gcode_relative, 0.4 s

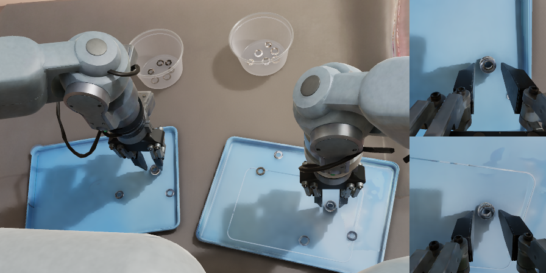R 353 -215 22, 0 0 -100, -1 -100 0, 27. L 415 95 21, 0 0 -100, 1 -100 0, 28. Camera -3 -199 860, 49 21 -85, 11 -98 -18

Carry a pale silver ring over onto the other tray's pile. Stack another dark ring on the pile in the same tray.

T1 G91 G1 X-0.5 Y-0.4 Z11.3 A0.0 B0.0 C0.0 S29.3
T2 G91 G1 X-0.6 Y-1.5 Z11.4 A0.0 B0.0 C0.0 S29.0
